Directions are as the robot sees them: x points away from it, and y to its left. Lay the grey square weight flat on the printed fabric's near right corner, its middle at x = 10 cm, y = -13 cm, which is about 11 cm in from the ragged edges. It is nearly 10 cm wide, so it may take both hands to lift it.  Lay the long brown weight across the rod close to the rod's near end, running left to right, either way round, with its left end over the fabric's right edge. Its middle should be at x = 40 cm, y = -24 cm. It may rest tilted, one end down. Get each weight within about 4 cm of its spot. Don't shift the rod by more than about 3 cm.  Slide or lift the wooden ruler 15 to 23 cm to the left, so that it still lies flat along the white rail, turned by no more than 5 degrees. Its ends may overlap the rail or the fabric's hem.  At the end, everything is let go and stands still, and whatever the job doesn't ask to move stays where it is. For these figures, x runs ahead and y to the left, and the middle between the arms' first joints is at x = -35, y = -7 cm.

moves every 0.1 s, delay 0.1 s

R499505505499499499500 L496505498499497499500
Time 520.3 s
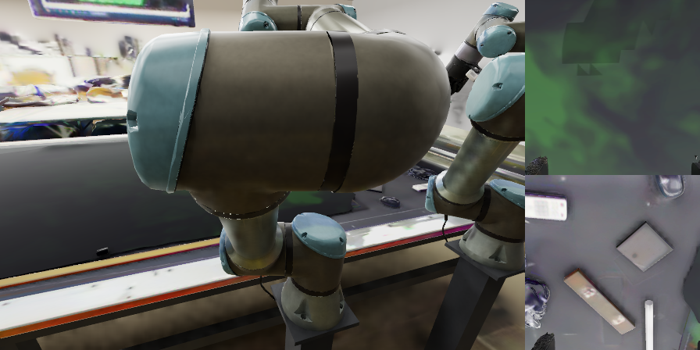C523 R661533507486588546405501468088 L489530455487586549404501472088

R499510510498498499500 L492511495499494498500
R496524524496494497500 L480526489497486495495
R495535534495492497500 L473537485497480494495
R493546546493489495500 L463549480495474491491
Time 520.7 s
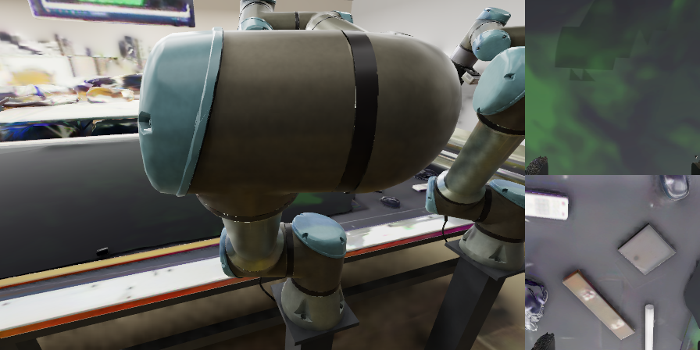C523 R660538512486589543407502464088 L485535452485588545407504462085

R494550549492488495500 L461554479495472491495
R493552552492487494500 L458556477494470490491
R493550552493487494500 L459556477495469490495
R492550552493487494495 L459556477494469490491
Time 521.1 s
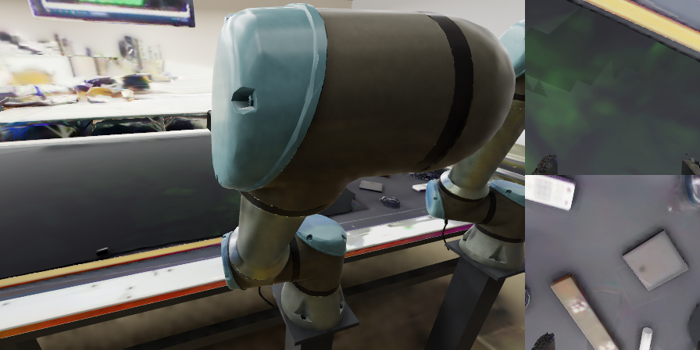C523 R658556530486594532413504451088 L471554445482592534427510432076

R492550552492487494495 L459556477495470490495
R493550553492488494495 L459556477494470490491
R493550553492488494500 L459556476495470490495
R493550553492487494500 L459556476494470490491
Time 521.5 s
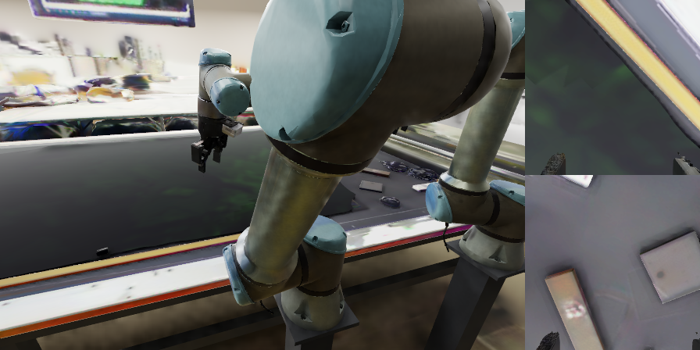C523 R655575548490597520422505437082 L456574436483596520459512409067

R492550552492487495500 L459556476494470490495
R493550552493487494500 L459557477494469490490
R493551552493488494500 L460557477495469490495
R492553550492486494495 L463557480495468490490
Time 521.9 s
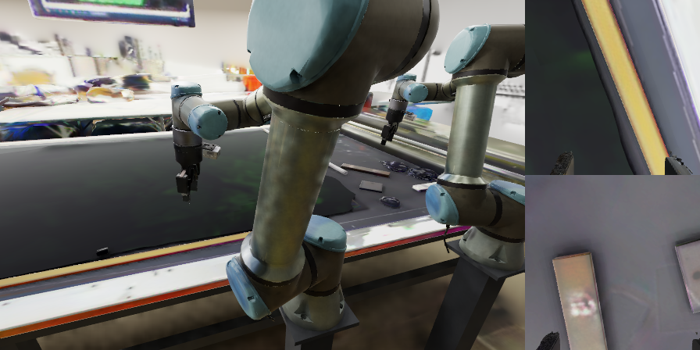C523 R653593567494599509433503426082 L441595428490599508498508400057

R491555547491486494495 L465558481494466489495
R490556537494490496500 L474557486496478493495
R489554530498496498500 L480556489498490497500
R491541517 L491542494
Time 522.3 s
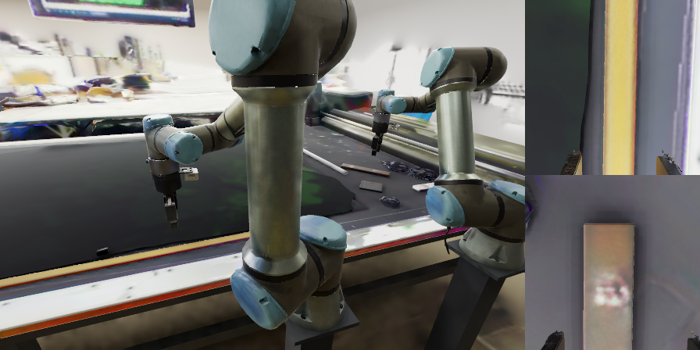C523 R650613582500600500445500417078 L430615422500600500532500405050

R492527511 L495530497
R496511503 L499513499
R497505502 L500506500
hold
